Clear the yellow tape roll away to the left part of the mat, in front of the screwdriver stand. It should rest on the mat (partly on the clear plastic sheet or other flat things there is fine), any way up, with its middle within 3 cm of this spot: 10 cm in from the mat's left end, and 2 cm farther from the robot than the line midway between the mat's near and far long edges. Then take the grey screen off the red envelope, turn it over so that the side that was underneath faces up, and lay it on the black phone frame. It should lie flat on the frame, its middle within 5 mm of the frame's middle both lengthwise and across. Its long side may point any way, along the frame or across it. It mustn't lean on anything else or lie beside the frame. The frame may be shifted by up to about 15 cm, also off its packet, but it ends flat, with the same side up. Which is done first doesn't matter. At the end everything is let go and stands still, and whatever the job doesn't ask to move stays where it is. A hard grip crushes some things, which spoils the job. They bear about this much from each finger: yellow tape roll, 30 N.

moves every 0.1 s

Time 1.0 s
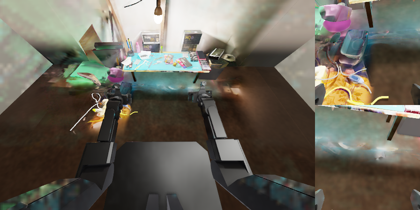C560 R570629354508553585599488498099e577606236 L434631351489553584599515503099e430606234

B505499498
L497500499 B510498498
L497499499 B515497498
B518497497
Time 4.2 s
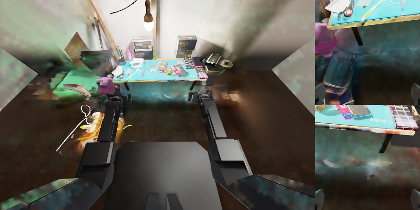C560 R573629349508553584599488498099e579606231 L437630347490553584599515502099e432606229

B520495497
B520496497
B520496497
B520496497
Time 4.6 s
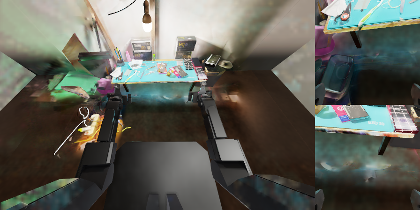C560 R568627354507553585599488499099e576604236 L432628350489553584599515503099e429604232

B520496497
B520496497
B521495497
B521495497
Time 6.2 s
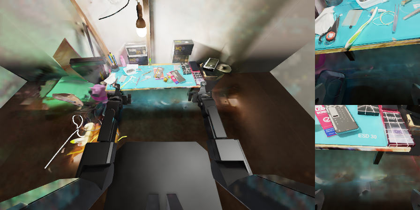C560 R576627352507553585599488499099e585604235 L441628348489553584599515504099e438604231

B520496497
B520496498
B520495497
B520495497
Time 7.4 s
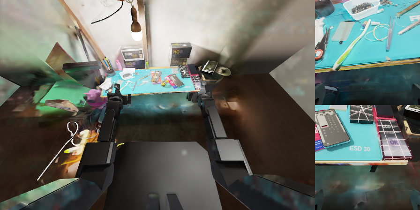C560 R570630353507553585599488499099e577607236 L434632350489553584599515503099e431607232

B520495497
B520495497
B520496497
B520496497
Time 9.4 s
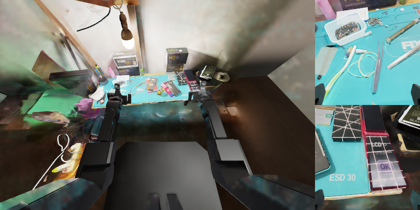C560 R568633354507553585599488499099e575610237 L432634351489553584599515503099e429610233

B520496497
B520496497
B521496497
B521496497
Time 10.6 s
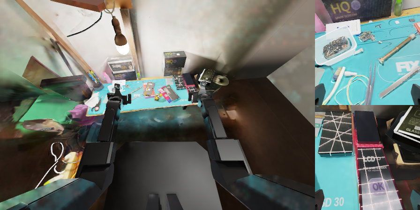C560 R568629351507553585599488500099e577606234 L433630347488553584599515504099e430606229

B521496497
B521496497
B521496497
B520495497
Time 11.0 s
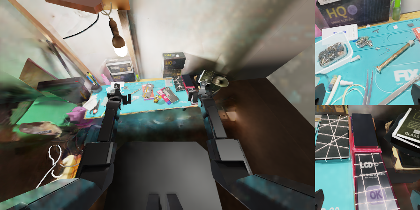C560 R571633348507553585599488499099e579610231 L435634345489553584599515503099e432610228

B520495497
B520495497
B520496497
B521496497
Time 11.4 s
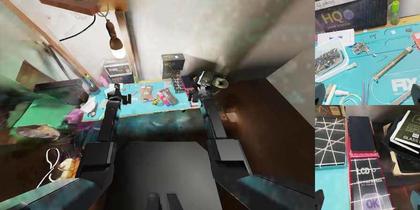C560 R573629353507553585599488499099e581606235 L437630350489553584599515503099e434606232

B521496497
B516497498
B511497499
B506498500
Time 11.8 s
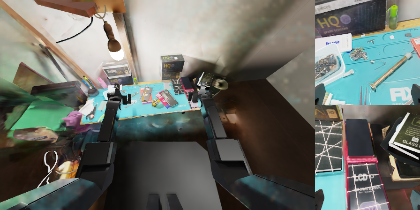C560 R571631351507553585599488500099e579608233 L435632347488553584599515504099e432608229

hold
hold
hold
L508501500498508502500
L517501500496515503500
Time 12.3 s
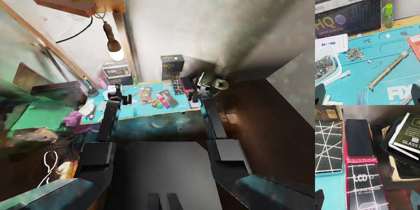C560 R571631351507553585599488500099e579608233 L437633346494555583599517496099e430607229

L518499500496517504500
L520497501497518504500
L521495502497519504500
L519495503497518504500
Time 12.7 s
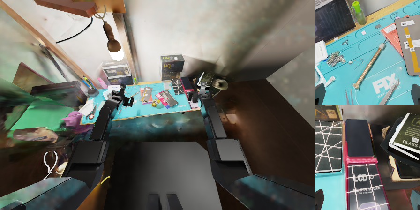C560 R571631351507553585599488500099e579608233 L444633345510560579594520473099e422604231

L520496503497518504500
L521499502496518503500
L519501501496517504500
L516505501495517505500
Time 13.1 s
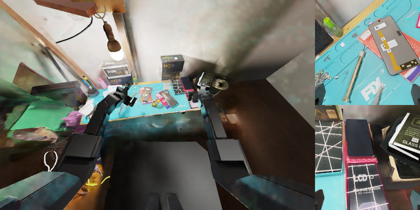C560 R571631351507553585599488500099e579608233 L453631345529565571580524445099e415599238

L517505500494517504500
L516504501495517504500
L516504501495517504500
L516506501494517504500
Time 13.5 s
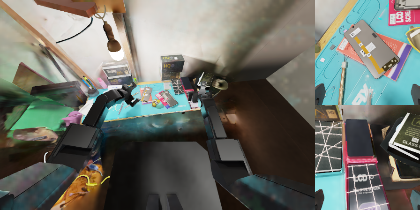C560 R571631351507553585599488500099e579608233 L461631345542571557561524425099e411595247

L516505501495517504500
L516505501495516504500
L516506500494517504500
L516505501494517504500
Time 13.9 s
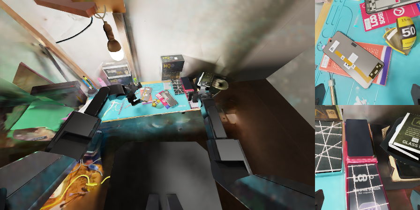C560 R571631351507553585599488500099e579608233 L468631344550576542541522411099e410590257

L515504502495516505500
L516504501495516504500
L519505501494517504500
L518506502494517505500
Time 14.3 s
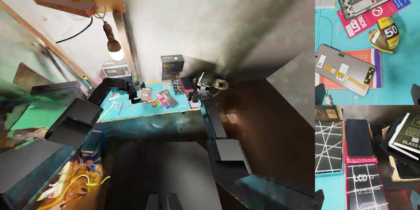C560 R571631351507553585599488500099e579608233 L474631343553582522513518402099e411583270

L516504503496510502500
L515504501497508502500
L513506498496510503500
L516504500496511503500
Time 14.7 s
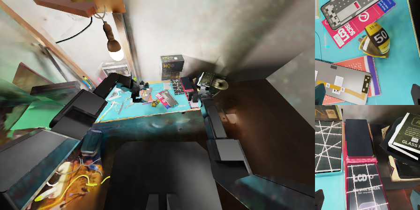C560 R571631351507553585599488500099e579608233 L478632343553584512499514401099e414579277

L513500503498506501500
L510502501498505501500
L510505498497506502500e506486517
L512503501497507503500e508482521
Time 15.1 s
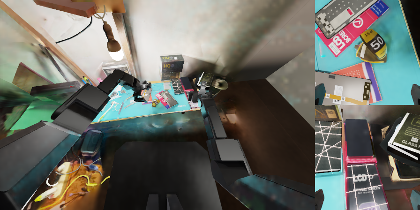C560 R571631351507553585599488500099e579608233 L481632343552585505490512401099e416575283

L510500501498508502500
L508503501498507502500
L508505499498504502500
L506503500
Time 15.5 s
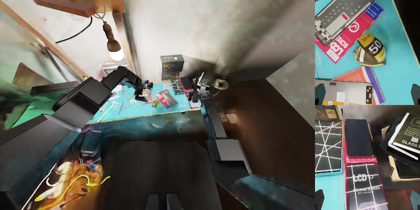C560 R571631351507553585599488500099e579608233 L483632343551586499481510402099e419570289

L505501500e503494506
L504501500e502494505
L499502501
L499502502
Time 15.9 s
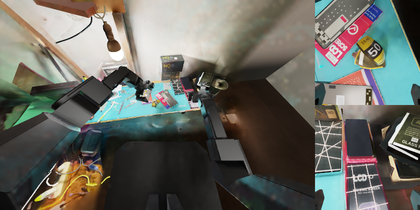C560 R571631351507553585599488500099e579608233 L485632343550586498480509402099e419569290

hold
hold
hold
hold
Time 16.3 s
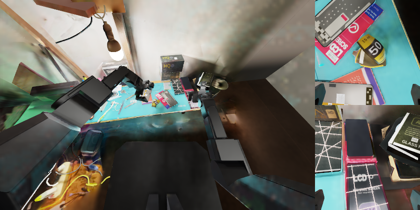C560 R571631351507553585599488500099e579608233 L484632343550586498481509402099e419569290

hold
hold
hold
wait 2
L506511499501498500495
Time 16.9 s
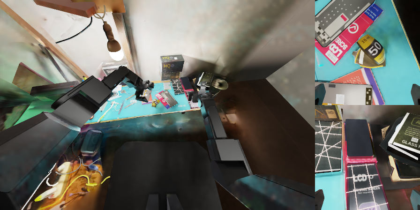C560 R571631351507553585599488500099e579608233 L485632344551586499482510402098e420569290

L511522499502495500495
L517533492501495500500
L521541485499495499500
L516532487499496499500
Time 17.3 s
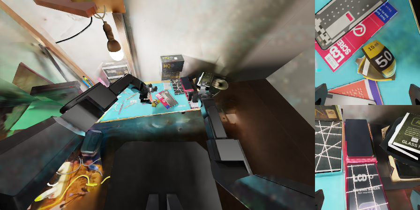C560 R571631351507553585599488500099e579608233 L489641345551586507490514401094e423573288

L514528492
L515529496
L516527495
L513520495
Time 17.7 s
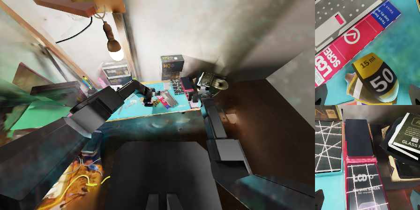C560 R571631351507553585599488500099e579608233 L495652343552585507491513401094e429576288

L507515497
L506513498
L505508499499501501495
L504503499500501501495
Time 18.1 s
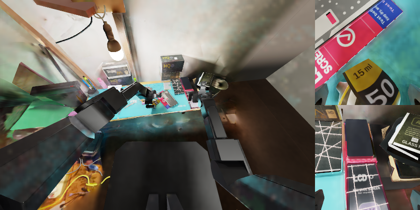C560 R571631351507553585599488500099e579608233 L497656343552585506492512401091e433577289

L502500501501501501492
L502500499500501500492
L502500499500501500492
L502500500501501501492
